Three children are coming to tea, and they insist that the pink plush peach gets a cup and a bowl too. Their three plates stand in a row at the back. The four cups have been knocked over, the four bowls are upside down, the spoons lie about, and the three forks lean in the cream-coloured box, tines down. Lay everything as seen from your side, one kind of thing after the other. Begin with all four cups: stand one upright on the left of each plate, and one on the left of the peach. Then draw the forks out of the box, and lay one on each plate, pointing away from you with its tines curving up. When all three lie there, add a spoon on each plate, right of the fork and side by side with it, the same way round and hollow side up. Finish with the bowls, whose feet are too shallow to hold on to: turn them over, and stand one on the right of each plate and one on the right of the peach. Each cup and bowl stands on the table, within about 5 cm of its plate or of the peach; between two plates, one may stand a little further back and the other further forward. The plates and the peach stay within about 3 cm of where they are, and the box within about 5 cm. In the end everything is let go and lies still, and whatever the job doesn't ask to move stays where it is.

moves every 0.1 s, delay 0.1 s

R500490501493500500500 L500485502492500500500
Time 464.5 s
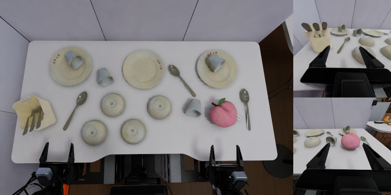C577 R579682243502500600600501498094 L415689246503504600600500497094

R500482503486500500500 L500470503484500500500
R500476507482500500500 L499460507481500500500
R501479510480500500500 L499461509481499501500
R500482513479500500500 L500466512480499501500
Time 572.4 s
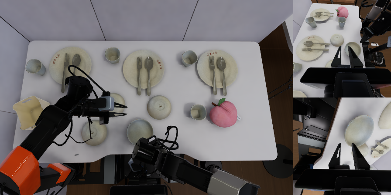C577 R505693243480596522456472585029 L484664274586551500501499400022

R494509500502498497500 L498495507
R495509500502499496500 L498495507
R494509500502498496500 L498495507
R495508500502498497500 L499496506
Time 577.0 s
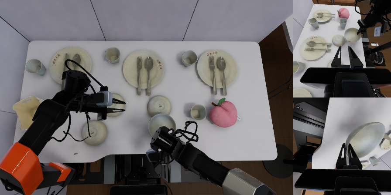C577 R525694250490597522460476588007 L483661277586551500501499400022

R524484507502504503493
R523485507502504503493
R529485507502504502493
R535483509502505502493
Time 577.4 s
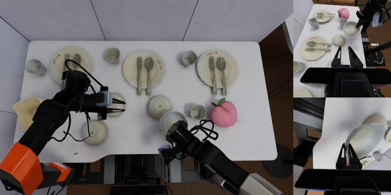C577 R538690252491597521464477590007 L483661277586551500501499400022

R524486507503504502493
R524486507503505502493
R530486508502503501493
R537484510502506501493
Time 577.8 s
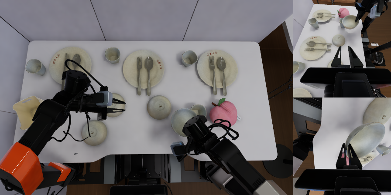C577 R549687254491598520467478592007 L483661277586551500501499400022

R525487508503505502493
R525488508503505502493
R530487508502504501493
R538486510502507500493
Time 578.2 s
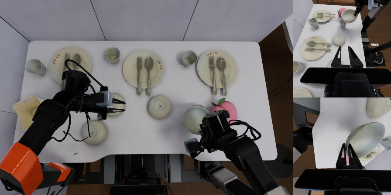C577 R559684256491598520470479593007 L483661277586551500501499400022

R526489508503506501493
R526491508503506501493
R531490508502504501493
R539489510502506500493
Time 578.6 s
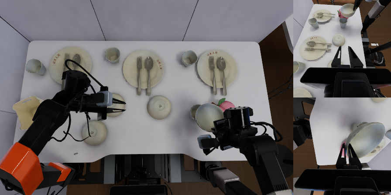C577 R570681258491597520475478594007 L483661277586551500501499400022

R528492508502506500493
R528495508502506500493
R532496508502504500493
R540495510502507499493
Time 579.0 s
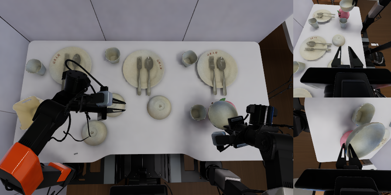C577 R581679260492597522480477595007 L483661277586551500501499400022

R528497508501505499493
R528499508502505500493
R533501508503504500493
R541502509503506499493
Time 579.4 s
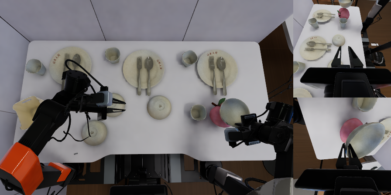C577 R594679262493597524485475596007 L483661277586551500501499400022

R529501508502505499493
R528505508502505499493
R532509508503504499493
R538512508503505499493
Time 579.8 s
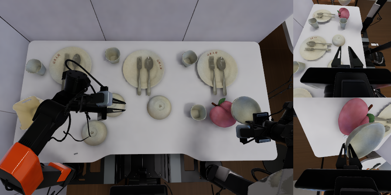C577 R604681265494596526490474596007 L483661277586551500501499400022

R527509506502504499493
R524514505501504499493
R525520505501503499493
R529525506501504499493
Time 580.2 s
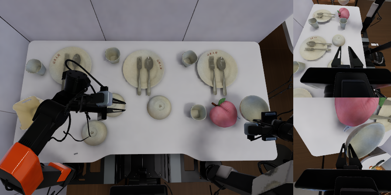C577 R615686267497596528494472596007 L483661277586551500501499400022

R521518504501503499493
R516520503501502499493
R514522504501502498493
R513522503
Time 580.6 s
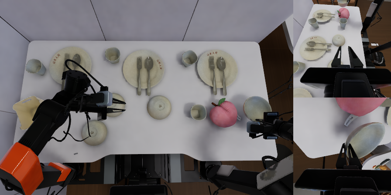C577 R622695268498596529498471596007 L483661277586551500501499400022

R511519502
R510513502500501499493
R507510502
R505509502
